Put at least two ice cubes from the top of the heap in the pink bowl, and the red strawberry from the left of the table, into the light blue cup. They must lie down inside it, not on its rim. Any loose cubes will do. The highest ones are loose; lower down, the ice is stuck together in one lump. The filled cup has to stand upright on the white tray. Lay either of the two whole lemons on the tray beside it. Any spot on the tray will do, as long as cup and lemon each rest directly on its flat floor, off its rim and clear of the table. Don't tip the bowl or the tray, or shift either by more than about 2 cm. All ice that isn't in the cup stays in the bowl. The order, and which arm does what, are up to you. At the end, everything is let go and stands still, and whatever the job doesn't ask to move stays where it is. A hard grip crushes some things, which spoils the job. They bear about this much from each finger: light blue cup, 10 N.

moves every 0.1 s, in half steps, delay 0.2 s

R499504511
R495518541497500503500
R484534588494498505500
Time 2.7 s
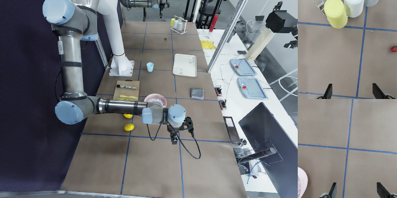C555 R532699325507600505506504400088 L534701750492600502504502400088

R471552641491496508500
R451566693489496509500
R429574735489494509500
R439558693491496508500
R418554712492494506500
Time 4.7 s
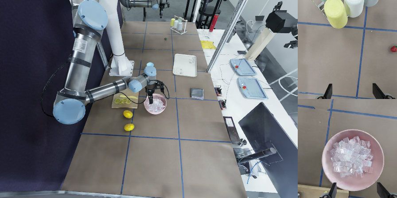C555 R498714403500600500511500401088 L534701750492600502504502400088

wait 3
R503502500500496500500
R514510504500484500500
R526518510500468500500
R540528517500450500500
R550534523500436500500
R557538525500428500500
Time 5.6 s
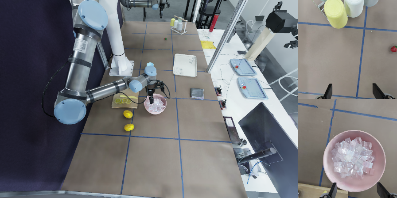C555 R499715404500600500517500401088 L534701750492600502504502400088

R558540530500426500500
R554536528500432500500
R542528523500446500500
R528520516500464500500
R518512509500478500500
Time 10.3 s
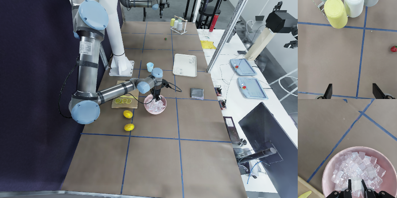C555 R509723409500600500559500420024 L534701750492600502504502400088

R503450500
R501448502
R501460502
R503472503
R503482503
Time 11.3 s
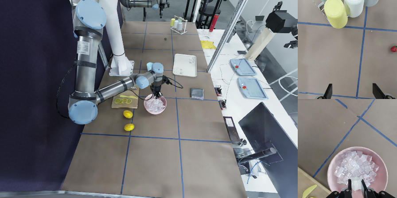C555 R509713409500600500559500420024 L534701750492600502504502400088

hold
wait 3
R505506509
R515514537498498501490
R530530581
R543546638496496501490
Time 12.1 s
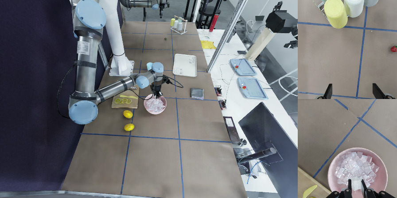C555 R510712410500600500560500420024 L534701750492600502504502400088

R552558698494494502490
R549566760494494502490
R536554719496494501490
R522552759496494501490
R501546797497494500490
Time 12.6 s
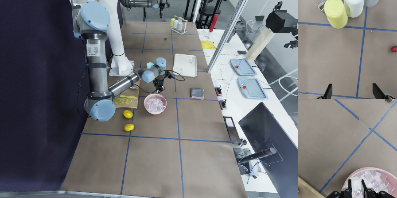C555 R516719432500600498562499421024 L534701750492600502504502400088

R493534744
R474526786
R472516712
R453508751502496499490
R432496779
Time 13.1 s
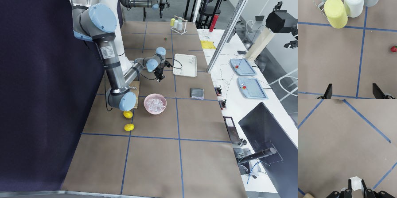C555 R518725471500600497564498423024 L534701750492600502504502400088

R439494729
R422482743503496500490
R415474730504498502490
R414468713
R425470673504498502490
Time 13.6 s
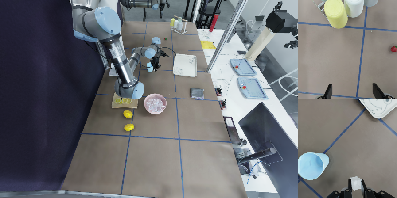C555 R509725508500600498565498424024 L534701750492600502504502400088

R447478618
R466488569
R481494536
R491500518
R494500508
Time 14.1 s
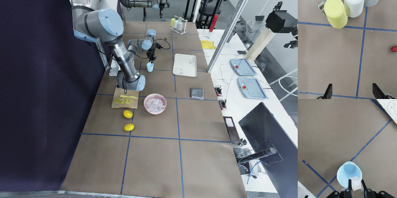C555 R500721531500600500566500425024 L534701750492600502504502400088

R495502504
R498502501
hold
hold
hold
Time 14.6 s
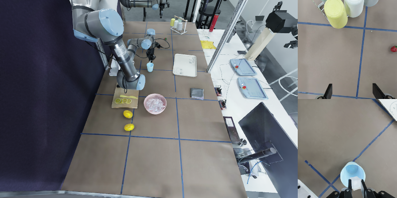C555 R499721533500600500566500425023 L534701750492600502504502400088

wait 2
R498510501
R496520501
R494530502
R491540502
R493544501
R493546501
R494546499
R496546498
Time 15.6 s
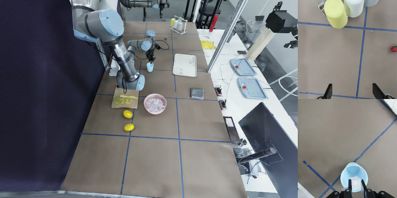C555 R498725533500600500566500425023 L534701750492600502504502400088

R499546498
R499546498
R499548498
R499548498
R499544498
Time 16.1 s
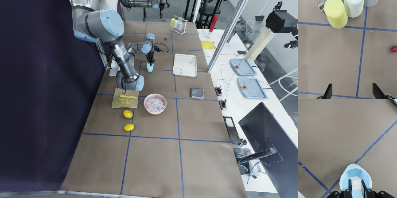C555 R498732533500600500566500425023 L534701750492600502504502400088

R499540498
R499532498
R499526498
R499518498
R499512498
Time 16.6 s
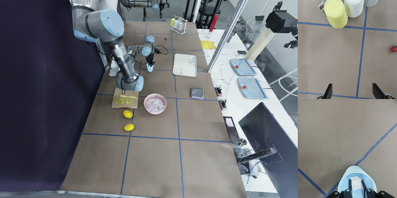C555 R498738533500600500566500425023 L534701750492600502504502400088

R499508498500500500514
R499506498500500500506
R499504498500500500506
R499502498500500500506
R500500500500500500506
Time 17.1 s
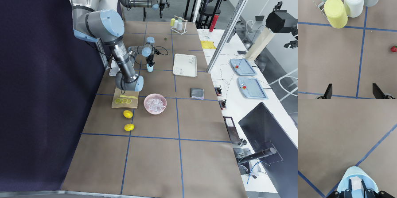C555 R498739533500600500566500425023 L534701750492600502504502400088

hold
hold
hold
hold
hold
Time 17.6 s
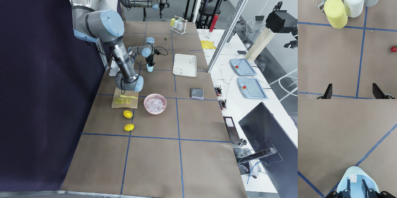C555 R498740533500600500566500425029 L534701750492600502504502400088

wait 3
R500486500
R500476500
R500464500
R502458499
R502454499
R502452499
R502452499
R501452502
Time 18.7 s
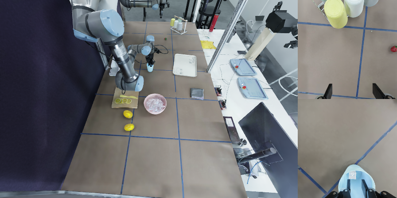C555 R498735533500600500566500425029 L534701750492600502504502400088

R501452502
R501450502
R500450500
R502450499
R502462499
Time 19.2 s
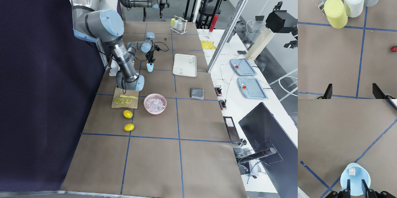C555 R498728533500600500566500425029 L534701750492600502504502400088

R502474499
R502486499
R500492500
hold
hold
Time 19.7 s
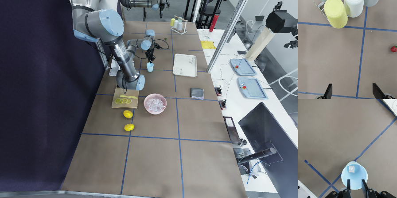C555 R498723533500600500566500425029 L534701750492600502504502400088

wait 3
L511508488500504500500
L537532457503514497500
L570568406505528496500
L602608344505544493500
L615646281504556492500
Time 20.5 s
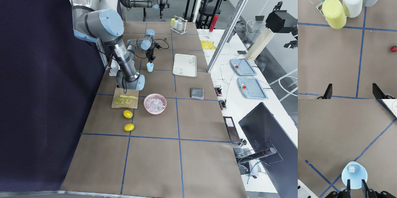C555 R498722533500600500566500425029 L536704747492600503501503400088

L592624310501546494500
L577642273496550493500
L549604330495536494500
L535618303492538494500
L521616299489536493500
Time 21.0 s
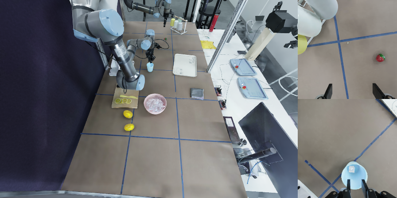C555 R498722533500600500566500425029 L550721722496600505478505403088

L509602319489532496500
L503576365490522498500
L500546415494514499500
L500526453497508500500
L499512477
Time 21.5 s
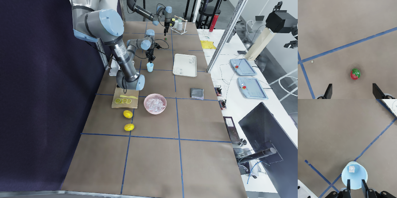C555 R498722533500600500566500425029 L553736695500600501462501408088

L501506489
L501502494
hold
hold
hold
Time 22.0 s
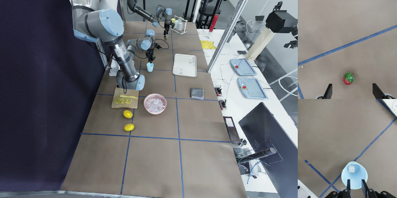C555 R498722533500600500566500425029 L553738691500600500459500409088

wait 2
R512504483
R539516434497496500500
R579530357496490498500
R618538266494486499500
R603532291494486499500
R618528222496484501500
R586518287496488501500
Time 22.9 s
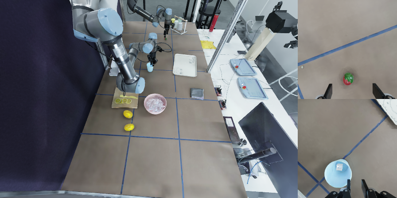C555 R505725519500600498568499427029 L553738691500600500459500409088

R594510215496484501500
R568504278498488501500
R568490205498484501500
R547488270500488500500
R538474207501484502500
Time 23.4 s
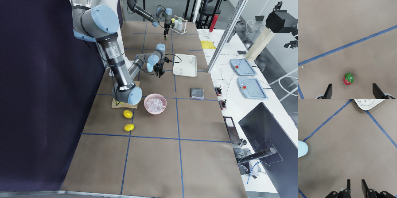C555 R521728478499600496574498433029 L553738691500600500459500409088

R522476275501488502500
R508462227503486500500
R500468293503490500500
R484458260504488499500
R466450254507486499500
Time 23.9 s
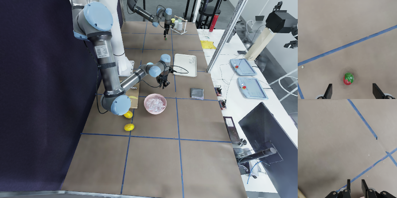C555 R525725443499600496578498438029 L553738691500600500459500409088

R468458304506490498500
R461458320506490498500
R465466366504492499500
R473476408504494499500
R481484443
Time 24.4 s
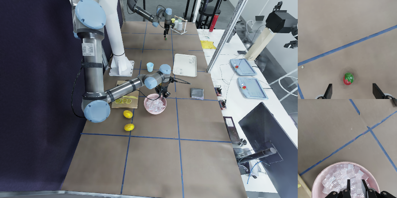C555 R521719408500600499582500443029 L553738691500600500459500409088

R490490469
R496494485
R499498493
hold
hold
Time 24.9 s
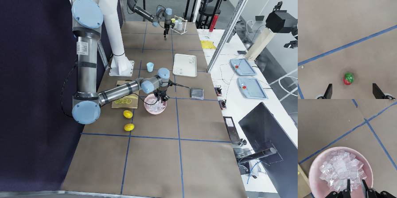C555 R519717401500600500583500444029 L553738691500600500459500409088

hold
hold
hold
R500510500 L500500500500500500467
R498520501498502501500 L500500500500500500467
R500528503 L500500500500546500467
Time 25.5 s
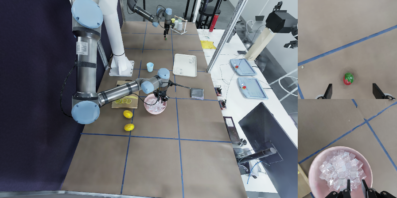C555 R519717401500600500583500444029 L553738691500600500459500409088

R500536503500504500500 L500500500500594500490
R500538503 L499510506500590500477
R500540503 L500520513500572500493
R500540503500504500500 L500532516500544500500
R498542501 L500540516500522500500
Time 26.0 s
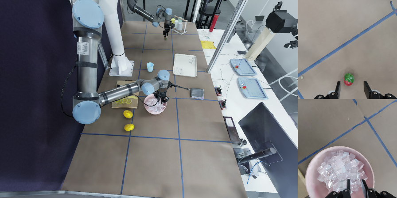C555 R519721401500600500582500443029 L553738691500600500437500422055

R498542501 L500544513500510500500
R500542503 L501546507
R500538503 L501542504
R500536503 L501538502
R500528503 L501532502
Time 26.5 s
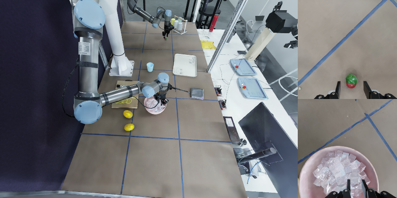C555 R519727401500600500581500442029 L553745693500600500427500432054

R500524503 L503524500
R500516503 L502518499
R500512503 L502512499
R500508503500500500471 L502508499500500500460
R500504503500500500471 L502504499500500500460
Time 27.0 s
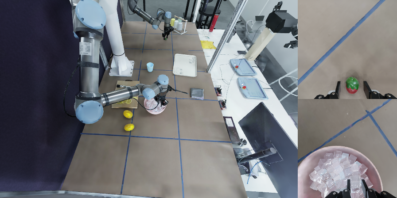C555 R519731401500600500581500442029 L553748693500600500427500432054

R500502503500500500471 L502502499500500500460
hold
R500500503500500500480 L502500499500500500460
R500500503500500500481 L502500499500500500471
R501500502500500500481 L501500502500500500471
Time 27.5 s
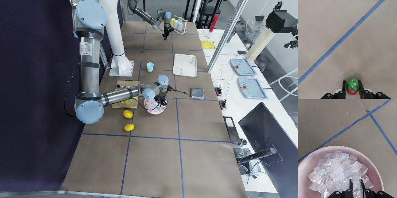C555 R519732401500600500581500442019 L553749693500600500427500432030

R501500502500500500481 L501500502500500500471
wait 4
R500490500 L500488500
R500478500 L500476500
R500468500 L500466500
R500458500 L500456500
R499456498 L500452503
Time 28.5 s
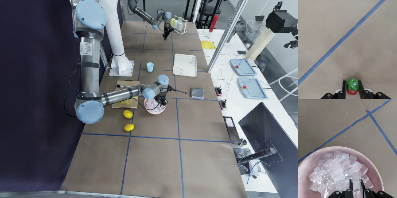C555 R519731401500600500581500442019 L553748693499600500427500432030

R499454498 L500450503
R499452498 L500450503
R499452498 L498450501
R499452498 L498450501
R499452498 L498448501
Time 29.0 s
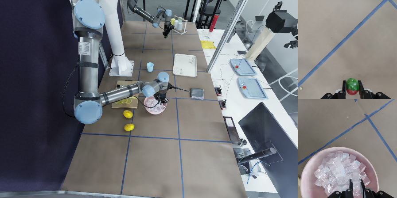C555 R519724402500600500581500442019 L553741693500600500427500432030

R499452498 L498448501
R499452498 L498448501
R499452498 L498448501
R500452500 L498450501
R502464499 L498460501
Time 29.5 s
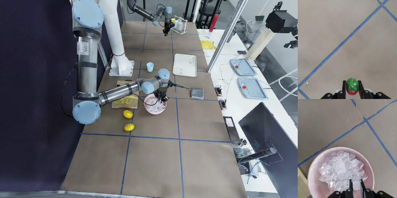C555 R519717402500600500581500442019 L553734693500600500427500432030

R502474499 L498472501
R500484500 L498484501
R500490500 L498490501
R500494500 L498494501
L498496501
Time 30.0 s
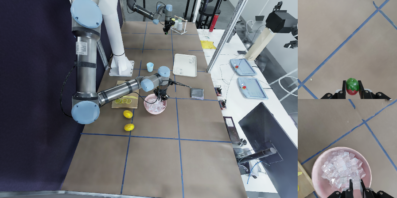C555 R519713401500600500581500442019 L553729693500600500427500432030

hold
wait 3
R506506513
R519518554497504500490
R535534621496506501490
R547552702493510501490
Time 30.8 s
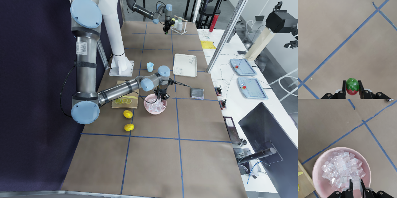C555 R519712402500600500581500442019 L553729693500600500427500432030

R546566789491514502490
R534556749493512501490
R513558808494514499490
R500540736497510500490
R475538800497514500490
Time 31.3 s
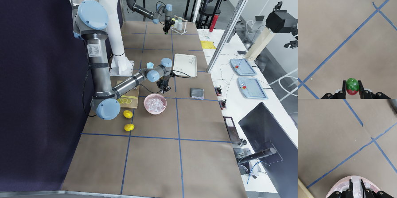C555 R525720431499600497578499438019 L553729693500600500427500432030

R473526732499510498490
R442522801500514500490
R449514734502510499490
R416506792502514499490
R430500723502512499490
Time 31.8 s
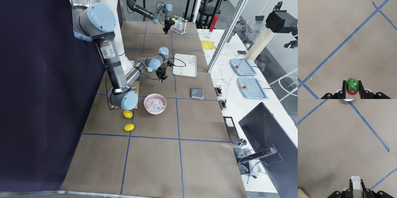C555 R523725471500600496574497433019 L553729693500600500427500432030

R401490763504514499490
R420488698504510499490
R397478722506512501490
R391470714506512501490
R401470685506510501490
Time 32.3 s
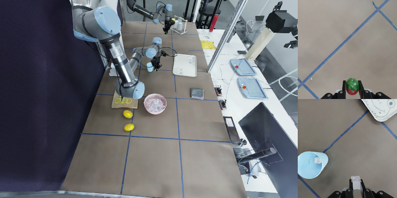C555 R511725507500600497570498428019 L553729693500600500427500432030

R426476633503508500490
R452484583
R474492544
R487496521
R493500511
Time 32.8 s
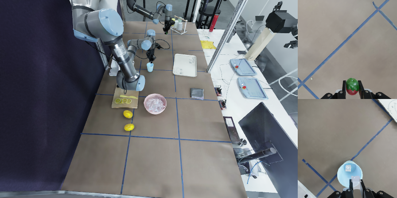C555 R499721531500600500566500425019 L553729693500600500427500432030

R497500505
hold
hold
hold
R502502496
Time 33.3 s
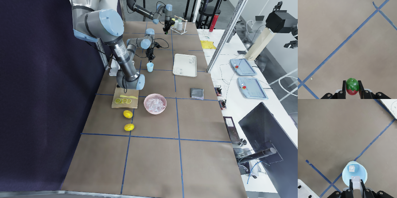C555 R498721534500600499566500425019 L553729693500600500427500432030

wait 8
R500508503
R500520503
R500530503
R500542500
R497546500
